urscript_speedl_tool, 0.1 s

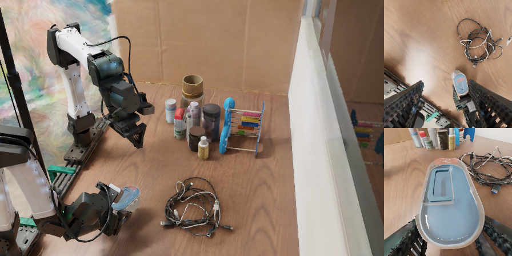R -215 867 764, 47 50 73, 82 5 -56, 56. L -181 699 902, 24 97 3, 62 -13 -77, 77. Camera 914, 0 59 81, 100 0 0

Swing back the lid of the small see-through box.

speedl(in_tool([-0.062, -0.008, -0.118, -0.18, 0.04, 0.06]), a=5) # right
rq_move(112) # right
speedl(in_tool([-0.104, 0.092, 0.043, 0.13, -0.35, -0.28]), a=5) # left
rq_move(44) # left
